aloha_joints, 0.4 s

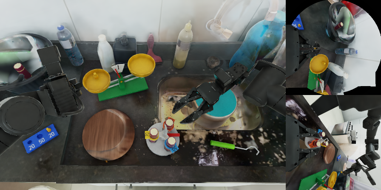R joints -62 -39 70 -86 -40 0 76, 389 32 105, -46 77 -44, 85 52 3, 41. L joints 35 96 35 -121 132 20 62, 496 425 151, 62 28 -73, 38 -92 -3, 9. Camera 140 162 691, 50 -1 -87, -1 -100 0
[0.610, 1.684, 0.610, -2.114, 2.302, 0.354, 1.087, 0.08, -1.080, -0.680, 1.217, -1.501, -0.703, 0.004, 1.331, 0.38]

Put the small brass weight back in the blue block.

[0.638, 1.134, 0.715, -2.256, 1.992, 0.530, 1.240, 0.00, -1.080, -0.680, 1.217, -1.501, -0.703, 0.004, 1.331, 0.39]
